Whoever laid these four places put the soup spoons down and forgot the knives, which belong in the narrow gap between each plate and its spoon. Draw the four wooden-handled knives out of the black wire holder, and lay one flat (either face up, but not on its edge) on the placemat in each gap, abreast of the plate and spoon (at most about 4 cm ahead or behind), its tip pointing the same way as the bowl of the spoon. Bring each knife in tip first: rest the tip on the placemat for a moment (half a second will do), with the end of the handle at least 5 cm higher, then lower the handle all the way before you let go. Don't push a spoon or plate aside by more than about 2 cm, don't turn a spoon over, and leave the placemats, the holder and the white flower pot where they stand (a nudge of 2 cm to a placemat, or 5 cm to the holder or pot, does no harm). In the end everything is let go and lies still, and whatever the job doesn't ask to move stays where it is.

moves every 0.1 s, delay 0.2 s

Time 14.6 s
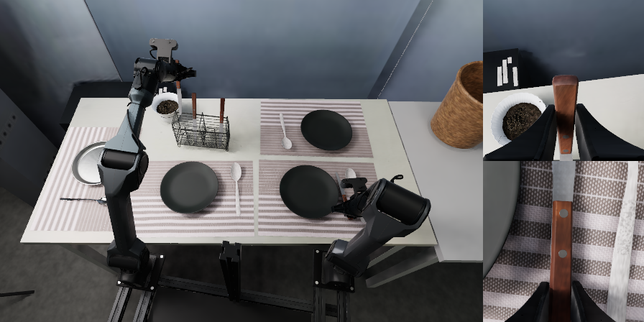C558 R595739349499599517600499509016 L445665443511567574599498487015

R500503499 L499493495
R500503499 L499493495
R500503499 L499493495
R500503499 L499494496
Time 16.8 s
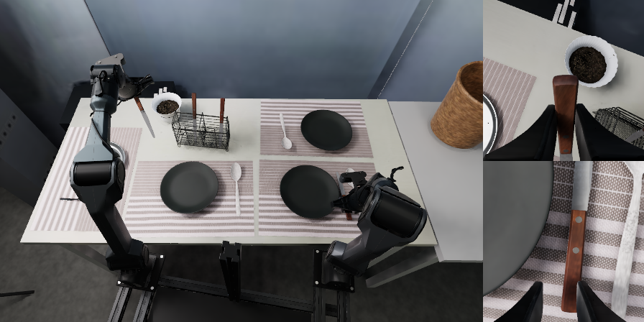C558 R590730352496599514599502513026 L409673419492584554591484538015

R442470556502491495500 L435542453486469492490
R438472555505494495500 L437542451487469492490
R437471555507496494500 L438542449487468492490
R435470554510499495506 L440542446488468493490
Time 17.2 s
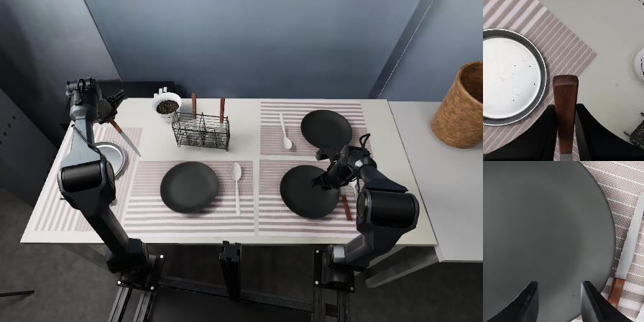C558 R572721368498599512597499526032 L388686404485592536571485569015

R434469552512500495506 L442541444488467493490
R432468550515502496506 L444543442489467493490
R431467549517504497500 L445544441489467493490
R430466549520506500505 L454549447490472494490
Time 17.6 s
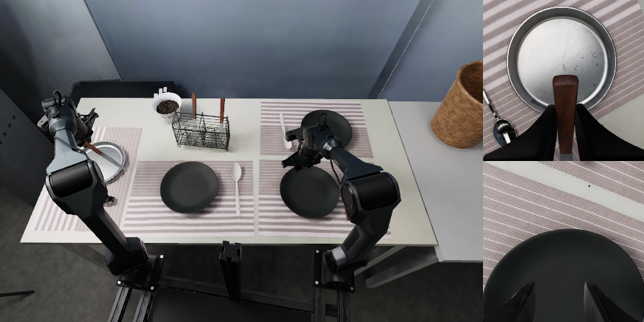C558 R550714384504598519595490530038 L369697386481596519540490591015

R429465548521508502500 L463551456492477495490
R428464546523509504500 L477549473495486497490
R428463544524510506500 L487546486497493498490
R426462543525511510500 L493536495499497499490
